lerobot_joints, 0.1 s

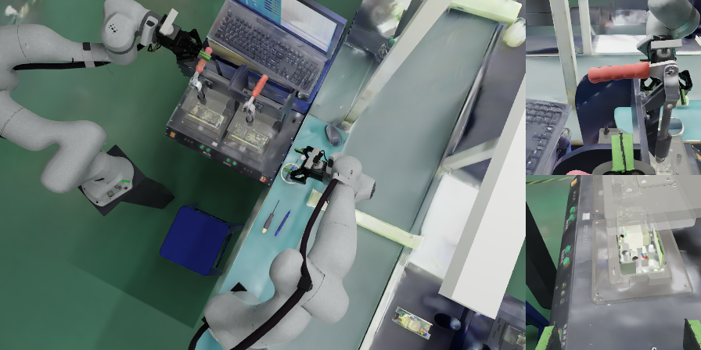R joints -10 38 20 -105 55 112 -133, 544 -97 115, -28 86 -43, 96 29 -5, 85. L joints -75 -67 80 -138 -17 143 92, 540 316 378, 33 -92 -20, -94 -34 2, 0. Camera 274 -223 1441, 11 12 -99, 71 -70 0
{"right_j1.pos": -9.9, "right_j2.pos": 38.5, "right_j3.pos": 20.1, "right_j4.pos": -105.3, "right_j5.pos": 55.2, "right_j6.pos": 112.0, "right_j7.pos": -133.1, "right_grip.pos": 97, "left_j1.pos": -75.4, "left_j2.pos": -67.0, "left_j3.pos": 80.5, "left_j4.pos": -137.9, "left_j5.pos": -17.2, "left_j6.pos": 143.5, "left_j7.pos": 91.5, "left_grip.pos": 0}

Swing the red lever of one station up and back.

{"right_j1.pos": -6.5, "right_j2.pos": 48.4, "right_j3.pos": 21.7, "right_j4.pos": -97.0, "right_j5.pos": 56.1, "right_j6.pos": 113.7, "right_j7.pos": -136.0, "right_grip.pos": 97, "left_j1.pos": -76.8, "left_j2.pos": -66.4, "left_j3.pos": 81.5, "left_j4.pos": -135.4, "left_j5.pos": -16.1, "left_j6.pos": 142.0, "left_j7.pos": 92.4, "left_grip.pos": 0}
